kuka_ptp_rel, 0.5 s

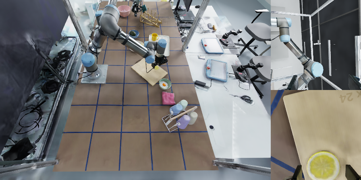R joints 86 -57 93 -127 -91 55, 660 -290 33, 0 0 -100, -86 -51 0, 75. L joints -46 -123 -103 -172 45 119, 434 338 296, 9 -90 42, -4 42 91, 84. Camera 423 -1126 1010, 1 49 -87, 100 0 1

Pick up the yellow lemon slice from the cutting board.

R: PTP_REL {A1 0.00, A2 0.22, A3 0.10, A4 -0.32, A5 0.00, A6 0.00}
R: GRIP(74.2)
L: GRIP(84.4)
